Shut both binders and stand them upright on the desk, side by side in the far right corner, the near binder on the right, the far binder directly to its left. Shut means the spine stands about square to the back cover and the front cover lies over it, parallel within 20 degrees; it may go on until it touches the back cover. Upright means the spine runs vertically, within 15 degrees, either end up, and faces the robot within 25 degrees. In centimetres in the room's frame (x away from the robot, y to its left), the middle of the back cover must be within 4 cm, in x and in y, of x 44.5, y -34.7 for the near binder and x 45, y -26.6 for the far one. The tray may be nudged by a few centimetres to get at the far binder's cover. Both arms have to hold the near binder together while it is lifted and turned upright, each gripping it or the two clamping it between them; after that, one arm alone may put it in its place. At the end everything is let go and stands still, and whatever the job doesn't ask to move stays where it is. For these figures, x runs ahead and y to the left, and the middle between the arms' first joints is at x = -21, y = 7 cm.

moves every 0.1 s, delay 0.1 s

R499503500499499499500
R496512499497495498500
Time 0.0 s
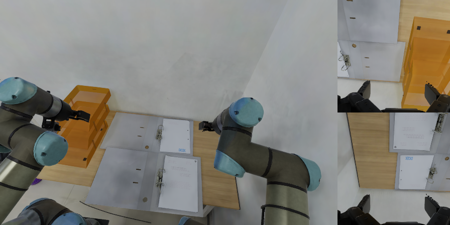C547 R557646355503588548400500507088 L408648366504589546400501506088

R491526499493490495500
R485540497488484492500
R479553494484478489500
R475563488481473486500
R471572481479467484500
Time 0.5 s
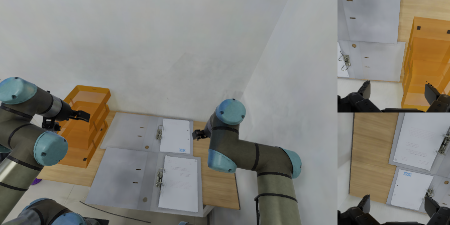C547 R549664353504595532403512479088 L408648366504589546400501506088

R469577474476462482500
R469580466474457480500
R471580459472453477500
R474578451471448476500
R480574446470445474500
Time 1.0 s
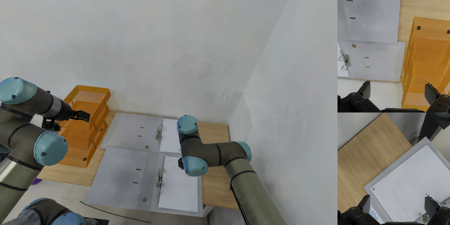C547 R535700337526596501446515417088 L408648366504589546400501506088

R487568442469442473500
R494561442468441472500
R500552445467441470500
R506543449468441469500
R510535455469442468500
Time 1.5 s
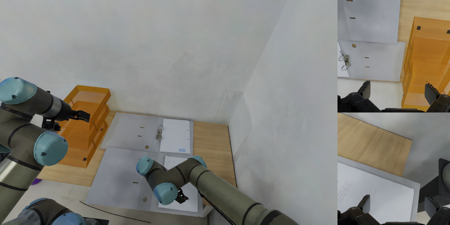C547 R532727312568573501533470410088 L408648366504589546400501506088

R512527461470445467500
R511521469472448466500
R511515475474451465500
R509511481477455466500
R507508485480460468500
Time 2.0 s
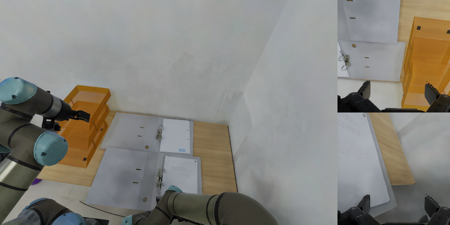C547 R537736297582539541551417477088 L408648366504589546400501506088

R504506489484465471500
R503504492487471474500
R501502494490477479500
R500501495493483484500
R500501497496490490500
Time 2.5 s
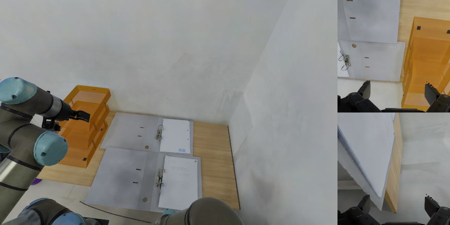C547 R538738293569521569518402512088 L408648366504589546400501506088

R500501499499495495500
hold
hold
hold
hold
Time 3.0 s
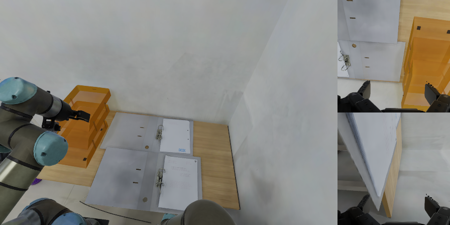C547 R538738293567519572513402514088 L408648366504589546400501506088

L497504496499500500500
L491515486495502499500
L482530470490504497500
L477543454486505494500
L477549442484505491500
L482550435484505487500
L490545434487505483500
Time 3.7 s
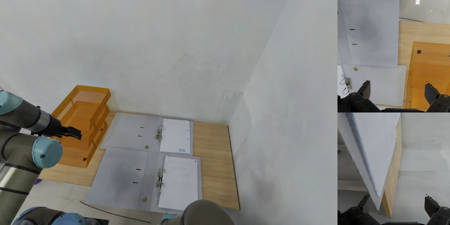C547 R538738293567519572513402514088 L399666345516595526402513512088

L499538437491503480500
L506530445495501479500
L509522456498500481500
L509514469500499484500
L507507482501499490500
